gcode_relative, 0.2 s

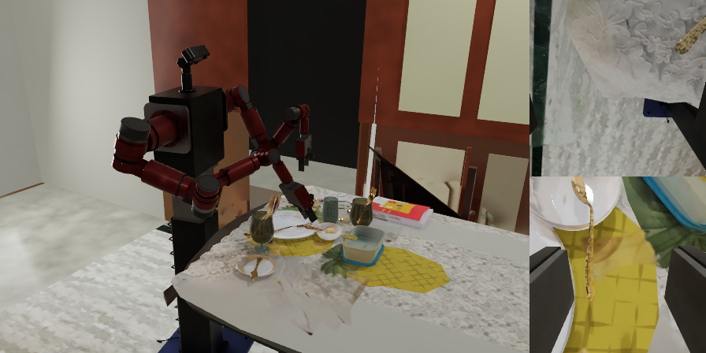R 558 -129 121, 48 18 -86, 63 -75 19, 45. L 381 434 120, 2 -1 -100, 3 -100 1, 78. Camera 937 -1680 859, -32 88 -34, 94 34 0

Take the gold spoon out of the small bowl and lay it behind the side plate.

T1 G91 G1 X-1.4 Y2.9 Z-3.1 A-0.8 B-0.5 C0.8 S45.7
